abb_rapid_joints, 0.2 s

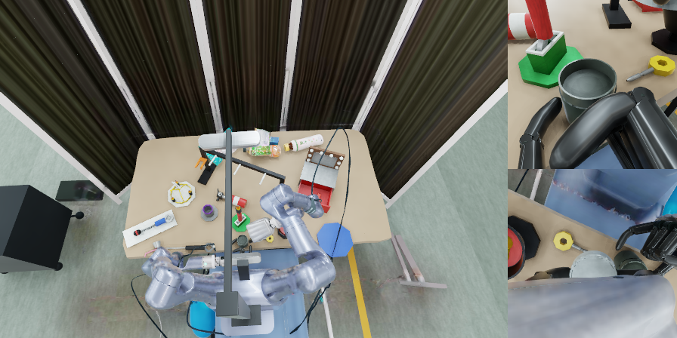R joints 111 -94 -72 -101 -89 102 -26, 221 -64 117, 0 -1 -100, -42 91 -1, 52, tips -13 86 137, -25 124 153, -27 73 96, -43 81 86, -57 79 69. L joints -33 -121 17 -34 137 87 92, 210 11 23, 76 -45 -47, -51 -86 0, 65, tips 25 76 135, 44 129 148, 37 72 85, 53 78 76, 67 77 62. Camera -114 -38 1331, 48 -2 -88, -6 -100 -1
T_ROB_R: MoveAbsJ [111.0,-93.7,-71.6,-100.6,-88.5,102.1,-26.3], vmax, fine, tool0;
T_ROB_R: g_MoveTo 52.0;
T_ROB_R: Set_thumb [-12.6,86.1,137.5];
T_ROB_R: Set_index [-24.9,124.5,153.0];
T_ROB_R: Set_middle [-26.9,72.6,96.4];
T_ROB_R: Set_ring [-43.3,80.8,86.2];
T_ROB_R: Set_little [-56.7,79.1,69.4];
T_ROB_L: MoveAbsJ [-33.4,-121.1,16.6,-33.7,136.9,86.6,91.9], vmax, fine, tool0;
T_ROB_L: g_MoveTo 64.5;
T_ROB_L: Set_thumb [24.9,76.0,135.3];
T_ROB_L: Set_index [43.7,128.7,147.6];
T_ROB_L: Set_middle [37.2,72.0,85.5];
T_ROB_L: Set_ring [53.0,78.3,76.3];
T_ROB_L: Set_little [66.9,76.9,62.3];

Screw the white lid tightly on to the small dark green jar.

T_ROB_R: g_MoveTo 2.5;
T_ROB_R: Set_thumb [-12.7,85.6,138.0];
T_ROB_R: Set_index [-24.9,124.2,153.0];
T_ROB_L: MoveAbsJ [-33.4,-121.1,16.5,-33.7,136.8,86.5,91.9], vmax, fine, tool0;
T_ROB_L: g_MoveTo 71.9;
T_ROB_L: Set_thumb [24.7,76.8,134.6];
T_ROB_L: Set_index [43.8,128.3,147.6];
